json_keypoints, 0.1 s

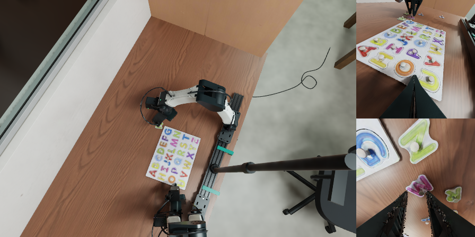R 351 -180 28, 1 -1 -100, 95 -31 1, 37. L 155 165 19, 34 -81 -47, -89 -44 13, 0. Camera 166 119 1115, 11 -27 -96, -92 -39 0
{"right": {"points": [350.2, -178.7, 148.1, 324.1, -171.5, 27.8, 378.0, -189.2, 28.4]}, "left": {"points": [114.1, 262.7, 75.5, 145.8, 160.6, 20.2, 163.6, 169.4, 17.6]}}

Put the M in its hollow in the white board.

{"right": {"points": [359.4, -185.6, 152.3, 337.7, -174.2, 31.4, 389.9, -197.6, 33.3]}, "left": {"points": [112.3, 264.9, 70.2, 139.2, 169.0, 2.6, 156.9, 178.0, -0.3]}}
